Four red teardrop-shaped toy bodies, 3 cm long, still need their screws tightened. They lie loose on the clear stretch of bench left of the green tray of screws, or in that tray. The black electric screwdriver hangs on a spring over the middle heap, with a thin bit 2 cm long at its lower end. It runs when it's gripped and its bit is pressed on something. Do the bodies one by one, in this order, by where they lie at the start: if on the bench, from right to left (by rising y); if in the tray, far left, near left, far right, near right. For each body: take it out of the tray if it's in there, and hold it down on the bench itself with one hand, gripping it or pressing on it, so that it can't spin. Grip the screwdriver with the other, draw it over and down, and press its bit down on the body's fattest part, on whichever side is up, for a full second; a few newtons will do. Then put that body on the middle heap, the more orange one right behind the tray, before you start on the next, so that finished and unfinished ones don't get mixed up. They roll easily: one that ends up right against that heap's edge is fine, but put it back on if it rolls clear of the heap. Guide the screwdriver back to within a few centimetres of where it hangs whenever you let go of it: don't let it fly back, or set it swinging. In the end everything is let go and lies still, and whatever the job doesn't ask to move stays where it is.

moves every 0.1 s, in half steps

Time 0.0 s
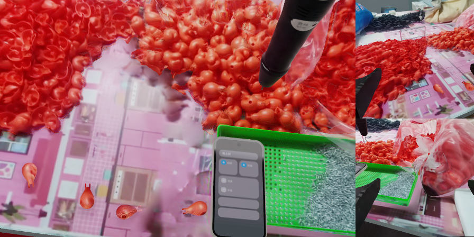C564 R601637272487528595599502513101e591645115 L444633290542524588591496458101e410646139

R481494523500488500500 L533512501498510502492
R465488548498478498500 L567524500497518505492
R453482568497470496500e626464572 L601538501497528505483e435472538
R445478577498464498500e640442588 L619544501497534505487e420466558
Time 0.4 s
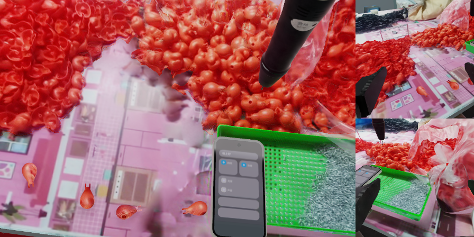C564 R592634282470529591595502531101e609640127 L459638290554527580583498445088e401643146

R447486579495462497495 L625556498493536507480
R449486578495464497495 L625550500493536507486
R449482580495464497494e605412620 L626548502495536507480
R447480581497464496500e594398628 L626548502495536509486e456490624
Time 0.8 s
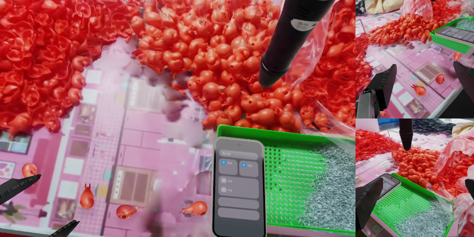C564 R579630298446532578583501556095e631627151 L485649290571533563567499425065e392642164

R453486582495466495500 L627548499495536507480e469492632
R451486582495466497500 L625548500495538507486
R452478584497466496500 L620550503495534507482
R446472587498466498500 L615548509497530507488
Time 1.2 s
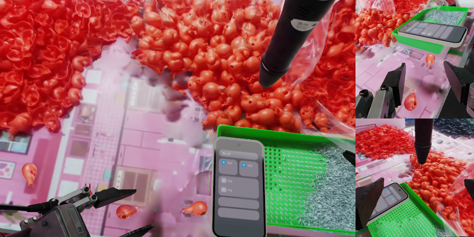C564 R567628313428536560564501576094e634623180 L510659290582539542546499411044e391644188

R438472586500474500491 L593548511499520504491e537522588
R432478585500480500491e461490631 L567546516498510502500e531516560
R422488572498488500484e461490605 L534530509
R423494566500496498489 L513510504
